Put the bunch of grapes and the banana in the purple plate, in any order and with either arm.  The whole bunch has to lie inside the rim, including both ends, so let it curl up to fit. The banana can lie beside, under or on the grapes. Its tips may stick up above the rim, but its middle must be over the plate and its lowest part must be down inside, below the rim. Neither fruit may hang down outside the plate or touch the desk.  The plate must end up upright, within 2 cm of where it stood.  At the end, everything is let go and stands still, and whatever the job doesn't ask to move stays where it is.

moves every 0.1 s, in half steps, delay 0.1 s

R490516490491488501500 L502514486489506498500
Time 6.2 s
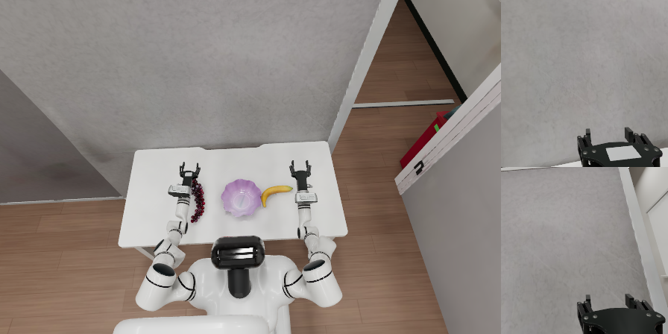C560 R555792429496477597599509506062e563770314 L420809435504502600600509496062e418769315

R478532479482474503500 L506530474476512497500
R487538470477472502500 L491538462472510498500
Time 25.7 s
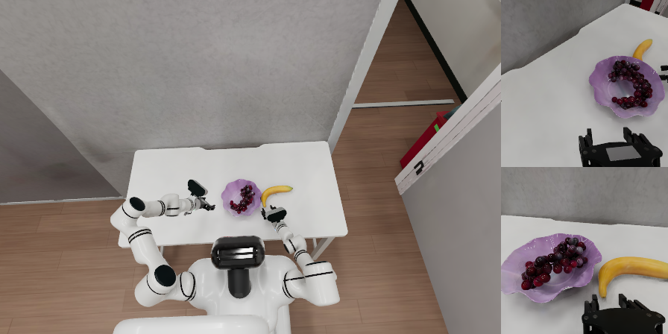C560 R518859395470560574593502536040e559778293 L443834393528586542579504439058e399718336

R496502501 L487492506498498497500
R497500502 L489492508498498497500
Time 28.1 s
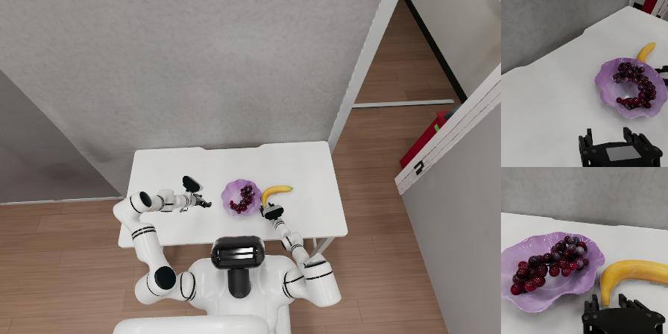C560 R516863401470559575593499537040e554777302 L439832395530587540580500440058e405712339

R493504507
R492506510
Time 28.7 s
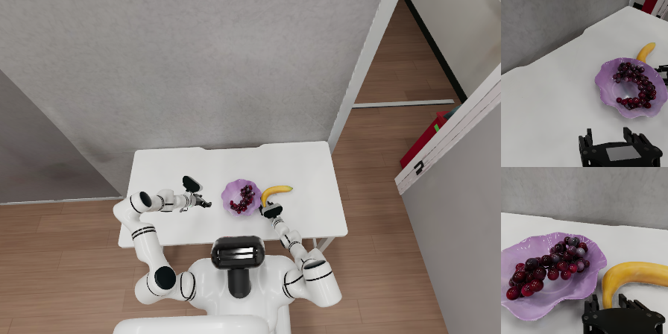C560 R515863403470559575593499537040e551776306 L439832395530587540580500440058e405712339

hold
R499500498498502501460
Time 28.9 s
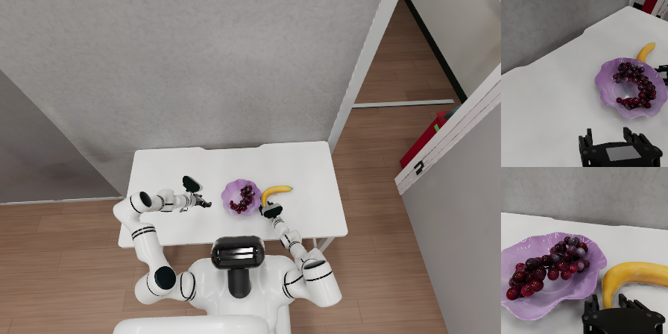C560 R515863403470559575593499537040e551776306 L439832395530587540580500440058e405712339

R499500498498502501460
R499500498500500500474
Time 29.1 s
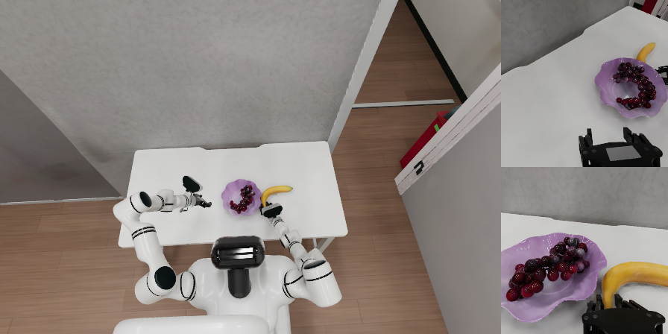C560 R514863403470559575593500537020e551776306 L439832395530587540580500440058e405712339

R502502499500500500486
R502502499500500500487
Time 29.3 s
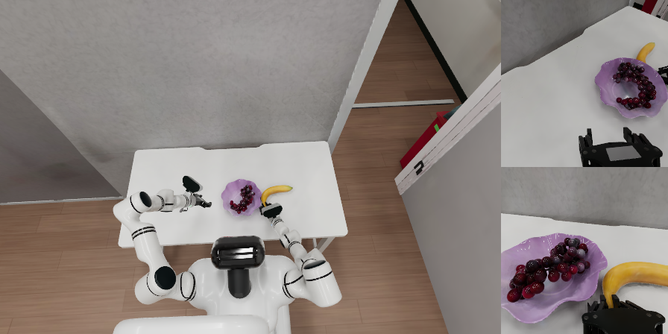C560 R514863403470559575593500537013e551776306 L439832395530587540580500440058e405712339

R502502499500500500487
R500500500500500500487
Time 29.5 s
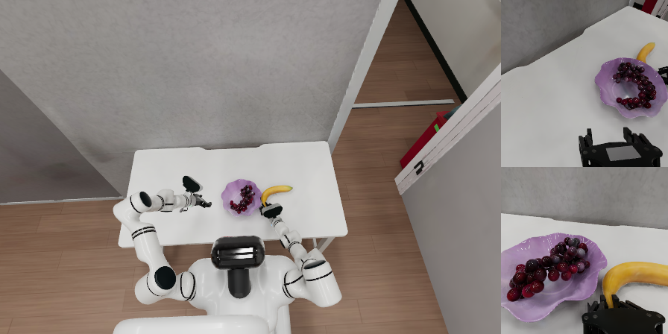C560 R514863403470558575593500537013e551776306 L439832395530587540580500440058e405712339

hold
hold
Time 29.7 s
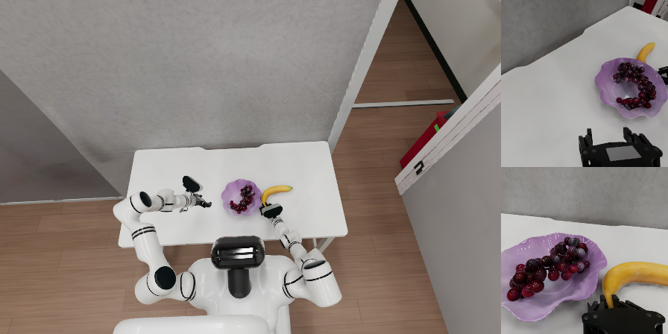C560 R514863403470559575593500537013e551776306 L439832395530587540580500440058e405712339

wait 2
R511496495
R523494491
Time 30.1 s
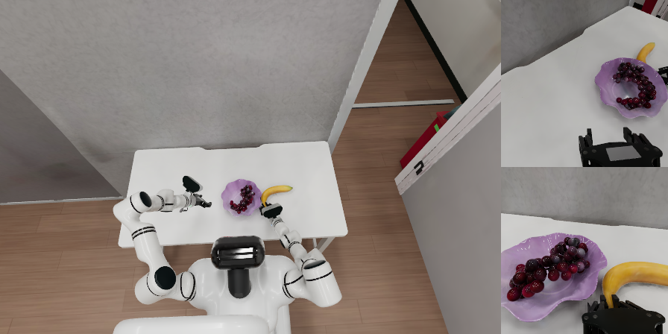C560 R514863403470559575593500537013e552776305 L439832395530587540580500440058e405712339

R533488492
R531482493
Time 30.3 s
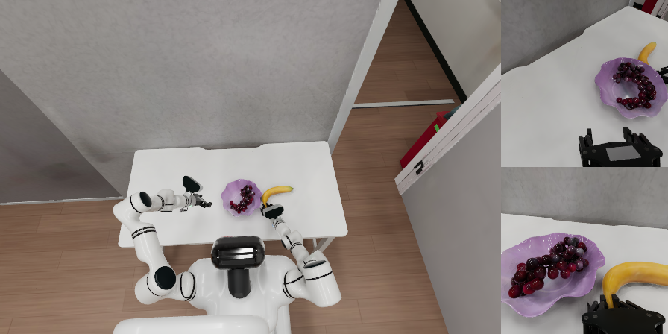C560 R516863402470559575593500537013e554776303 L439832395530587540580500440058e405712339

R521458495
R514438495
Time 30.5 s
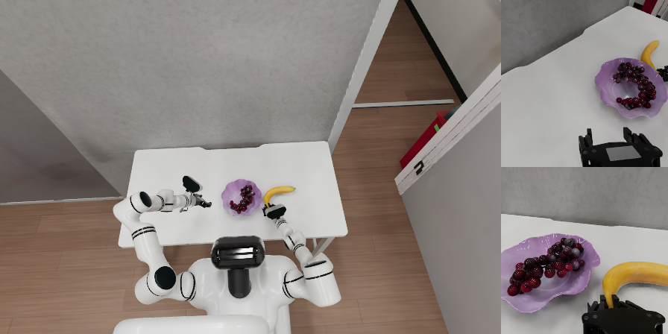C560 R519860401470559575593500537013e558777300 L439832395530587540580500440058e405712339

R508422497
R508422494
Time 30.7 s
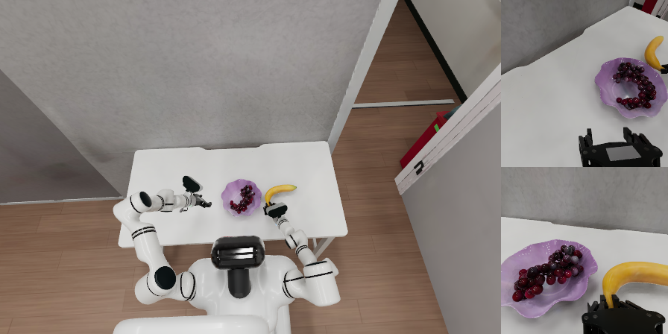C560 R519854400470559575593500537013e562777296 L439832395530587540580500440058e405712339

R507424495
R507424495
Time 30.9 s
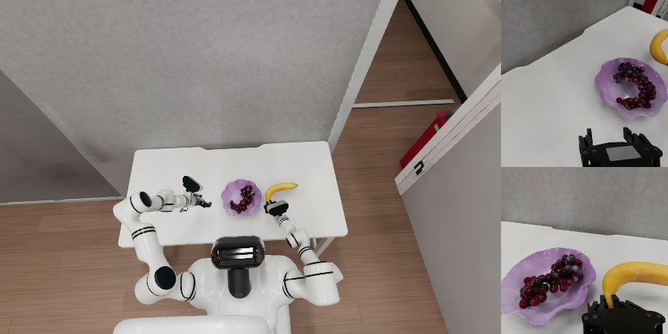C560 R520846400470559575593501537013e565777293 L439832395530587540580500440058e405712339

R506454498
R503484500
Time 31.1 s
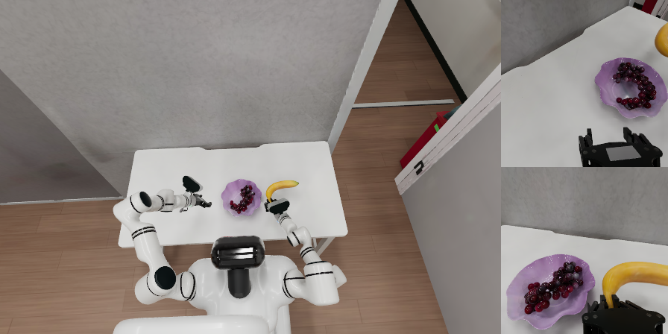C560 R520839399470559575593500537013e567776291 L439832395530587540580500440058e405712339

hold
hold
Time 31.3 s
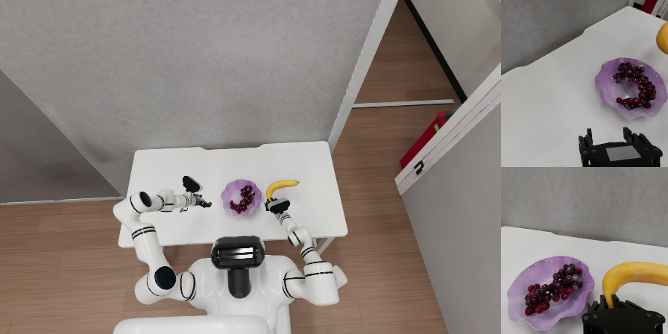C560 R520839399470559575593500537013e568776290 L439832395530587540580500440058e405712339

hold
R472488495497490495490
R443478488490482490490
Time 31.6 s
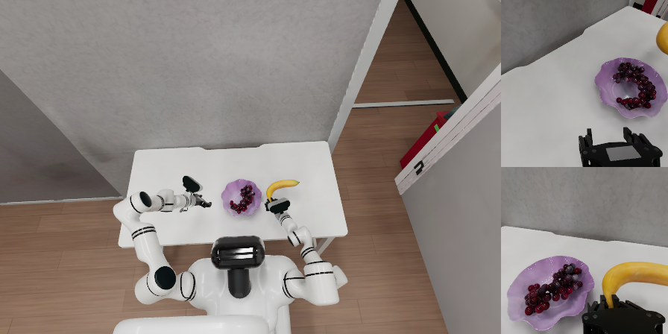C560 R520839399470560574593500537013e568776291 L439832395530587540580500440058e405712339

R438470495493480490490
R438472495493476490490e516480562
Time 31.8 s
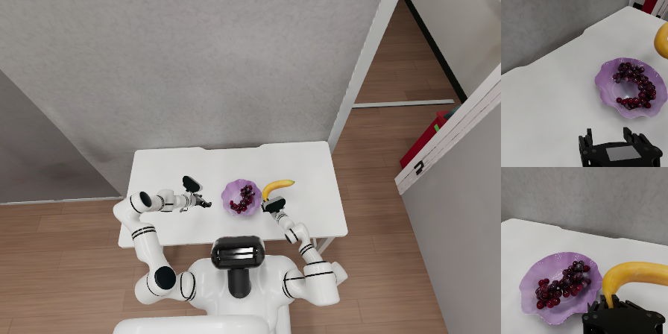C560 R514837397467564570590499543013e569775295 L439832395530587540580500440058e405712339

R435476491489474488490e517474576
R451474500495480489490
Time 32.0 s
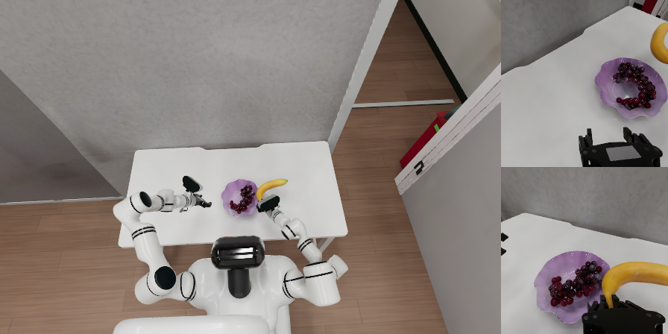C560 R509836395465567565587498549013e570774299 L439832395530587540580500440058e405712339

R448480499495478489490
R442490490488472486490
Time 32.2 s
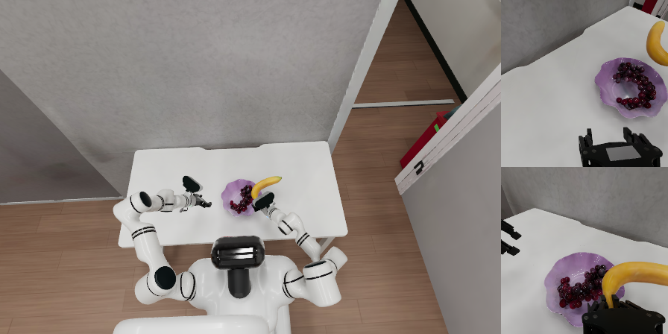C560 R503833395462570561583496555013e570772305 L439832395530587540580500440058e405712339

R438488495487468485490e487450597
R444490497487468482490e476444595
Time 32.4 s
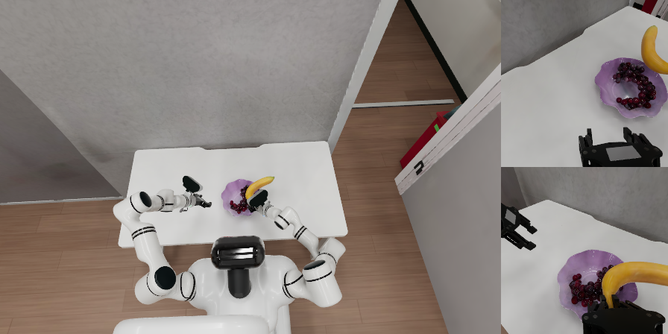C560 R495833392459576550575497566013e569768315 L439832395530587540580500440058e405712339

R451490503489468481490
R447492501489468484490
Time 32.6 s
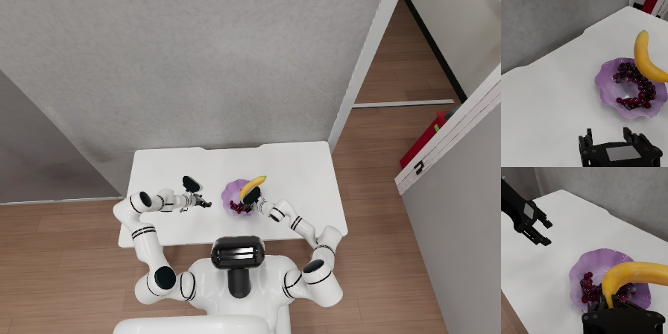C560 R489833391458581541567497575013e566762324 L439832395530587540580500440058e405712339

R451502500490472485490
R457510501492478489490
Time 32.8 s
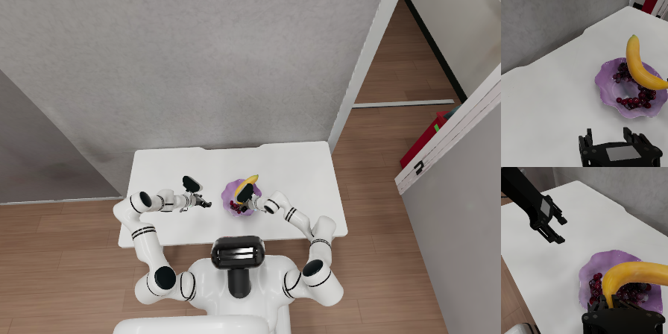C560 R484833390458585532557497582013e561757331 L439832395530587540580500440058e405712339

R464510498493484493490
R474512498495490493490
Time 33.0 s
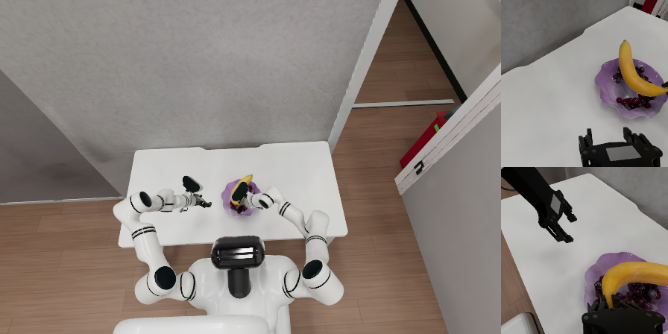C560 R480834390459587526551497586013e555755335 L439832395530587540580500440058e405712339

R480516499497492495490
R481516497496494498490
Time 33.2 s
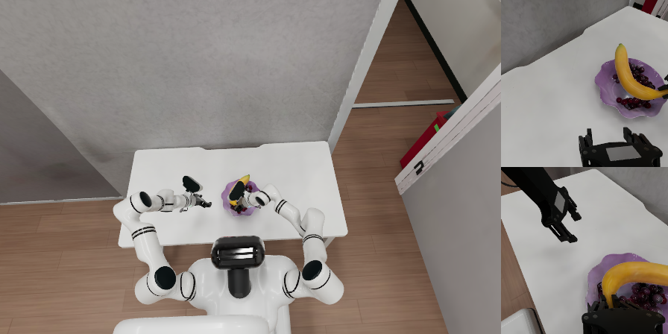C560 R478836390460589524547498588013e551753336 L439832395530587540580500440058e405712339

R486512500498496497490
R484508499498496497490
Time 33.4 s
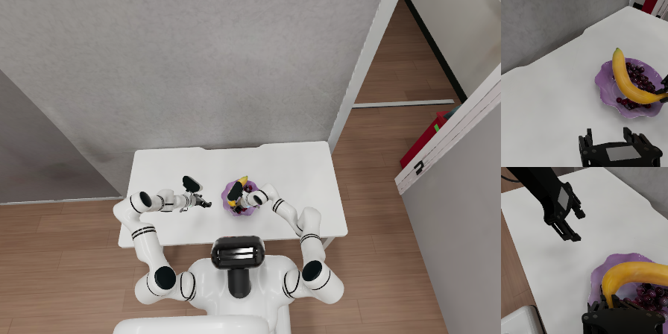C560 R477837389461590522546498589013e548753337 L439832395530587540580500440058e405712339

R484508499499496498490
R484508499499494498490e480486509
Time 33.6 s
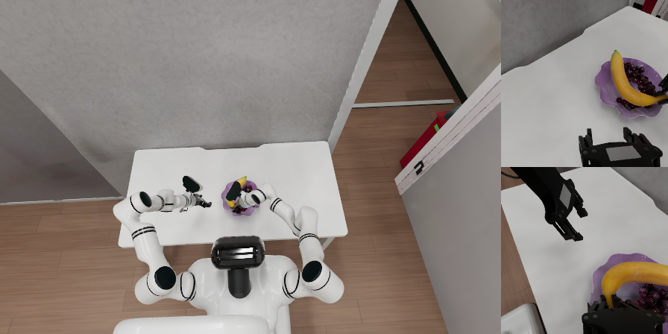C560 R476838389462590520544498590013e545752337 L439832395530587540580500440058e405712339

R486508498e477484509
R493502507
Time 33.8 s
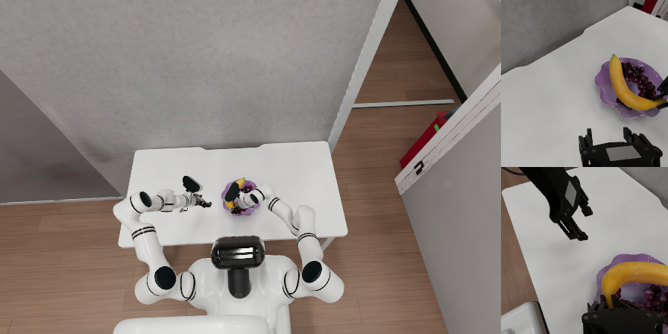C560 R475839388462590518543500590013e544751338 L439832395530587540580500440058e405712339

R498500504
hold
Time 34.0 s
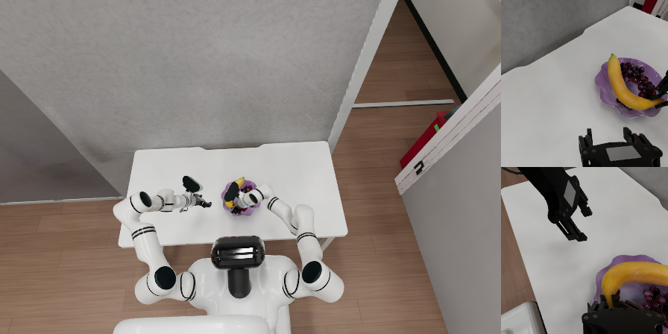C560 R474840389462591519543499590013e543750338 L439832395530587540580500440058e405712339

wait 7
R500506500
R500512500
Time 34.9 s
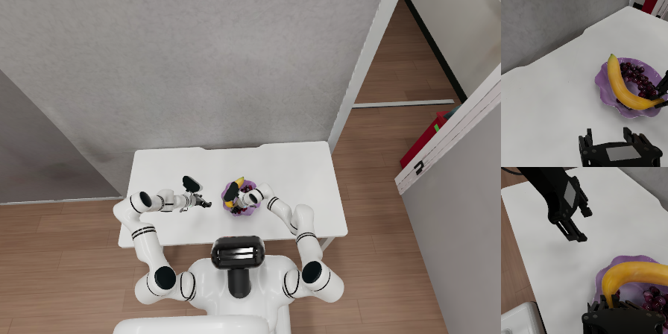C560 R474840389462590519542499591013e543750338 L439832395530587540580500440058e405712339

R503512500
R501512502
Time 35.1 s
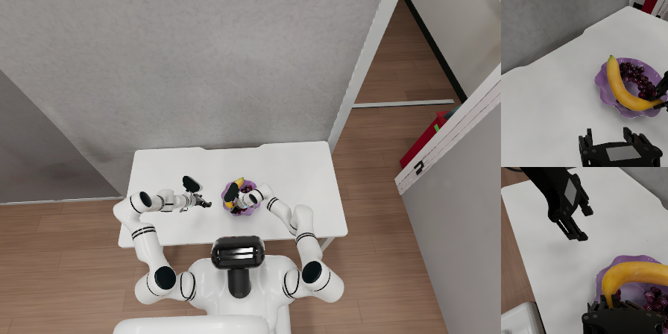C560 R474841389462590519542499591013e542751338 L439832395530587540580500440058e405712339

R501512502
R503510500
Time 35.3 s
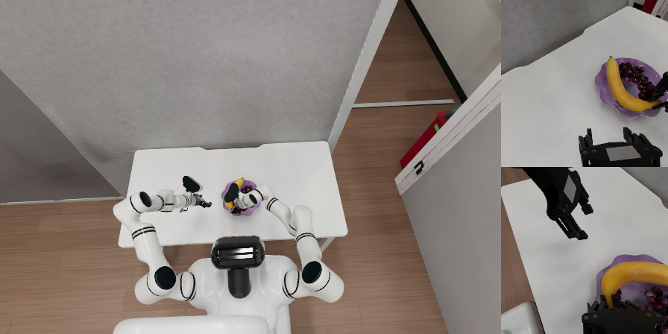C560 R474842389462590519542499591013e541751337 L439832395530587540580500440058e405712339

R501510502
R501514502e488494504
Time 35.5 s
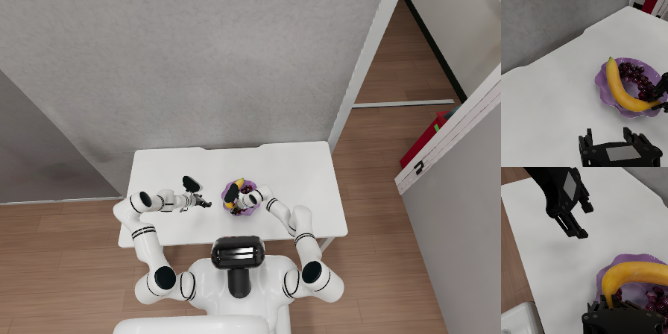C560 R474843389462590519542499591013e541751337 L439832395530587540580500440058e405712339

R503510500e491492504
R507508507
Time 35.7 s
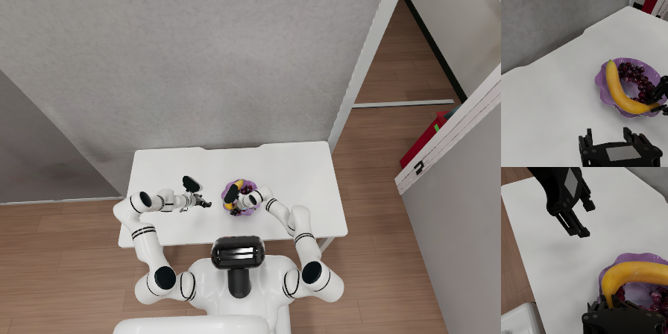C560 R473844388461590518542499591013e540751337 L439832395530587540580500440058e405712339

R507512510
R505510504
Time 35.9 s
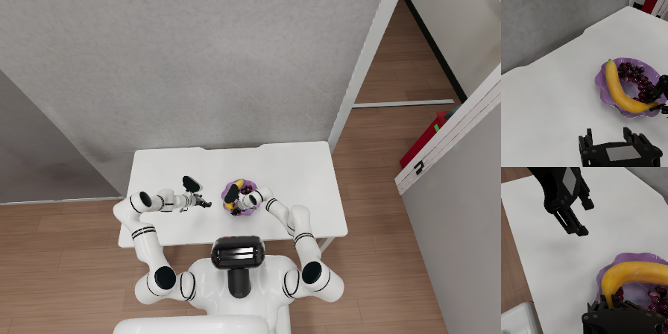C560 R474845389462590519542499591013e540751337 L439832395530587540580500440058e405712339

R500510500
R501514502
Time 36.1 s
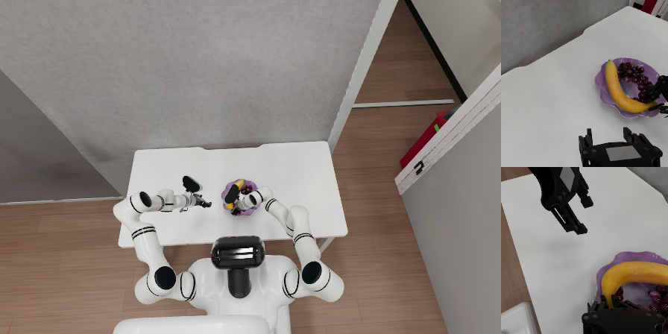C560 R474846389462590519542499591013e539751337 L439832395530587540580500440058e405712339

R503512500
R504506499
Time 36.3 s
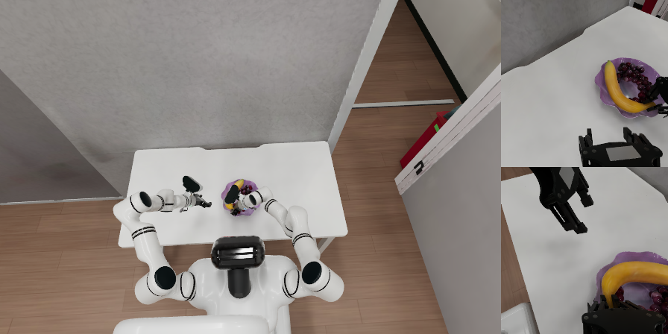C560 R474847390462590519542498591013e538751337 L439832395530587540580500440058e405712339

R503502498
R503502498
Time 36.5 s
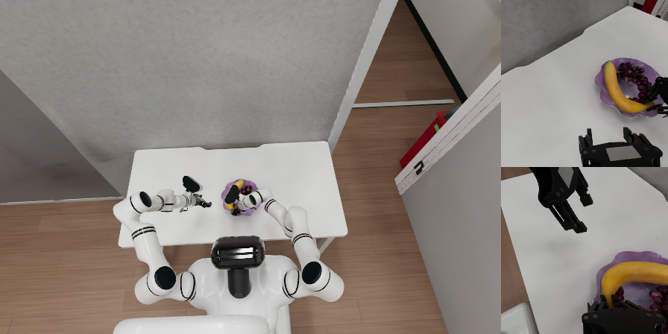C560 R474847390462590520542498591013e537751337 L439832395530587540580500440058e405712339

R503502498
hold
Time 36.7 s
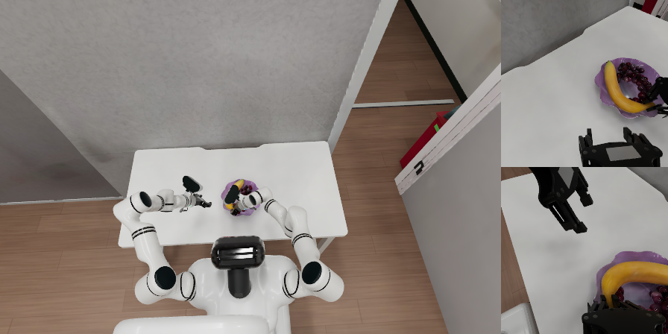C560 R474847390462590519542498591013e537751337 L439832395530587540580500440058e405712339

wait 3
R503502500497500500514
R503502500497500500514
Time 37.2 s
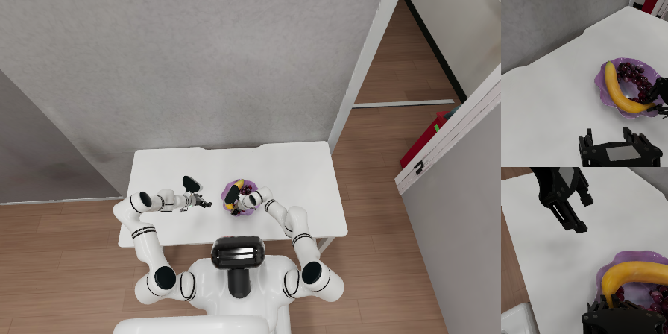C560 R474848389462590519542499591014e537751337 L439832395530587540580500440058e405712339

R500500500500500500510
R494496502
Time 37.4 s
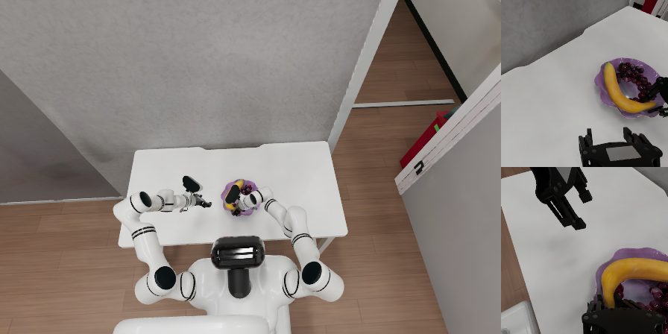C560 R475848389462591518542500591023e537751337 L439832395530587540580500440058e405712339

R498498504
R501500504
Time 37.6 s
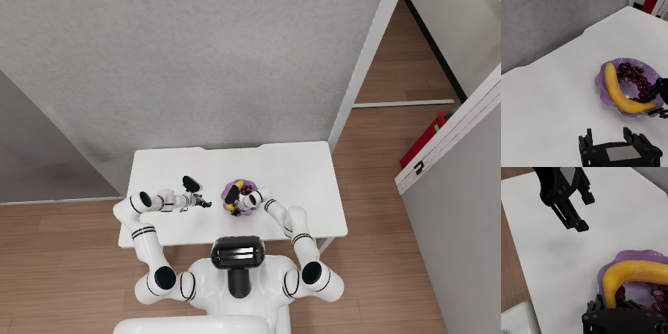C560 R474848389462591518542499591024e537751337 L439832395530587540580500440058e405712339

hold
hold
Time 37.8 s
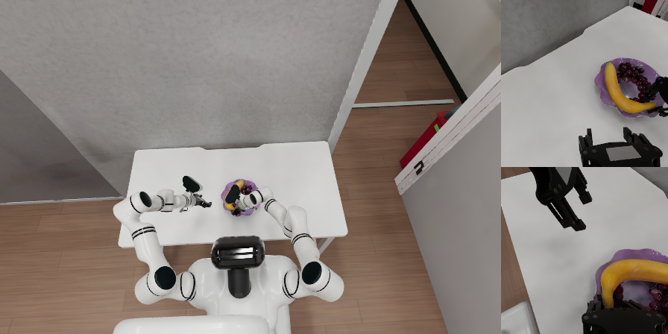C560 R475848390462591518542499591024e537751337 L439832395530587540580500440058e405712339

hold
R503490498
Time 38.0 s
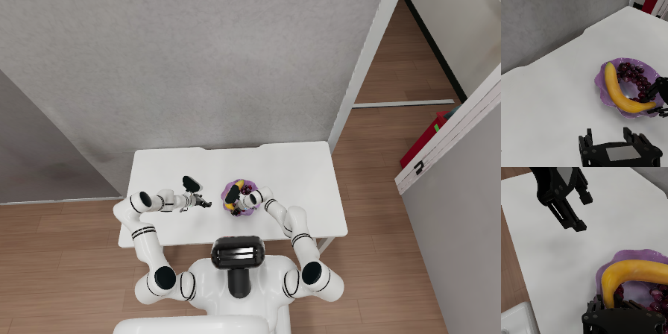C560 R474848389462591518542499591024e537751337 L439832395530587540580500440058e405712339

R509480496
R520464493
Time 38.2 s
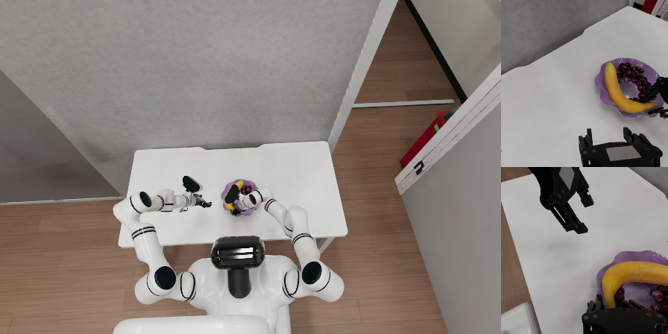C560 R474846389461590518542500591024e539751337 L439832395530587540580500440058e405712339

R527450493
R545446495
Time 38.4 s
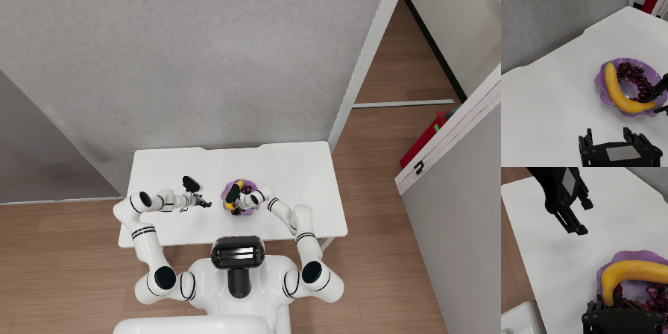C560 R475842388461590518543500591024e544750338 L439832395530587540580500440058e405712339

R564448497
R566464500
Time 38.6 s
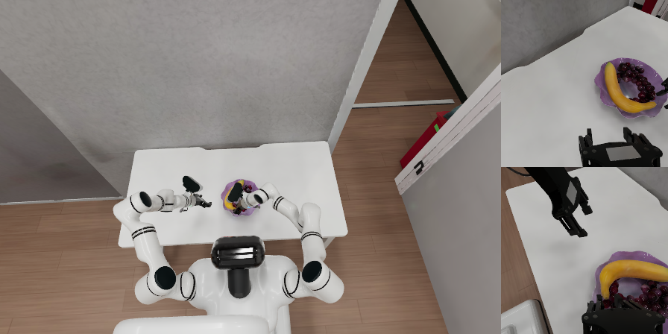C560 R479836387461590518542500591024e551749339 L439832395530587540580500440058e405712339

R551478503
R538486503
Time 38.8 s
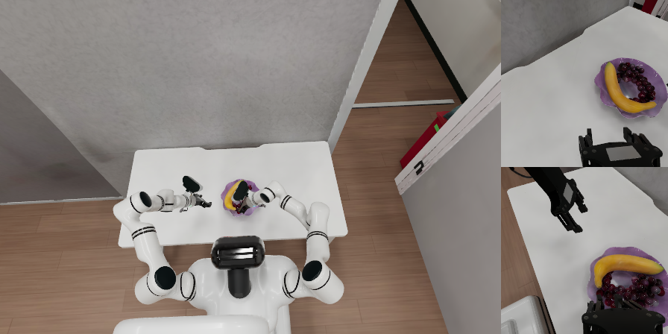C560 R485833387461590518542499591024e558747339 L439832395530587540580500440058e405712339

R529490499
R524492500
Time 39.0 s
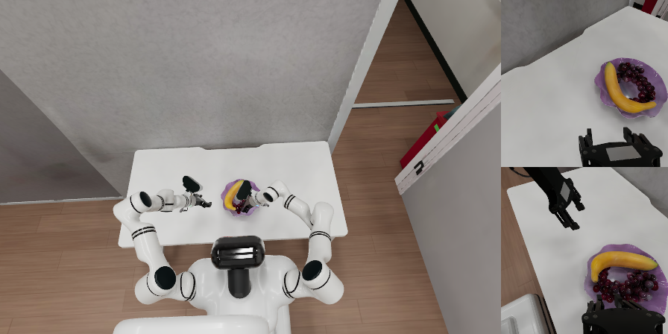C560 R488832387461590518542499591024e561747339 L439832395530587540580500440058e405712339

R520494501e518488502
R518494502
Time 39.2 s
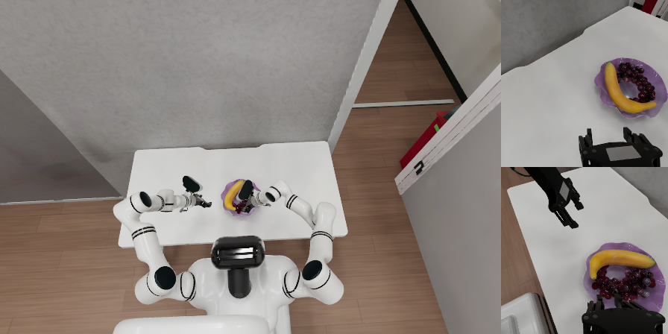C560 R490831387461590518542500591024e562746339 L439832395530587540580500440058e405712339

R518492502
R516492501
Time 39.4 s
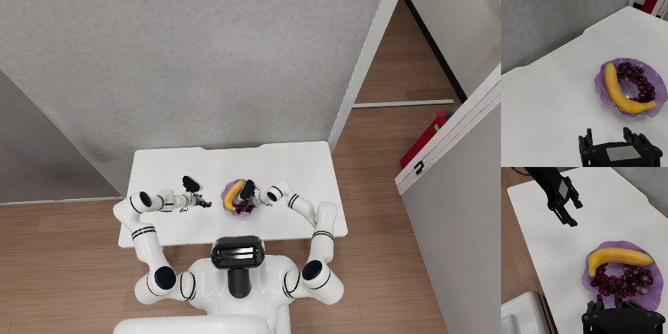C560 R491830387461590518542499591024e564745339 L439832395530587540580500440058e405712339

R517496500
R513498501
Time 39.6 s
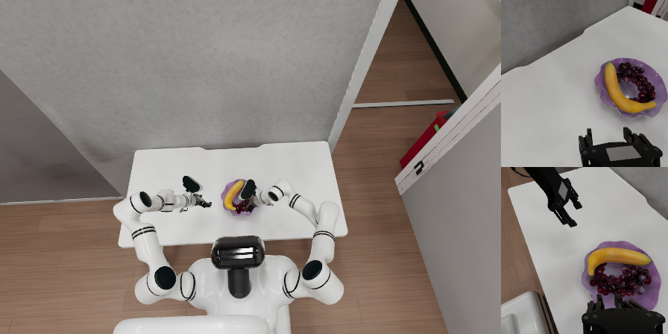C560 R493830387461590518542499591024e565744339 L439832395530587540580500440058e405712339

R506500498
hold
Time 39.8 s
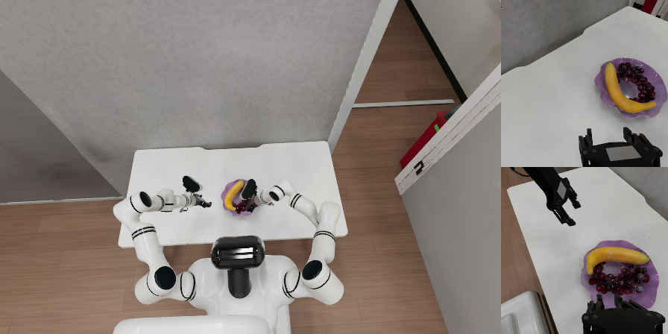C560 R493829387461590519542499591024e566744339 L439832395530587540580500440058e405712339

R504500499
R504502499
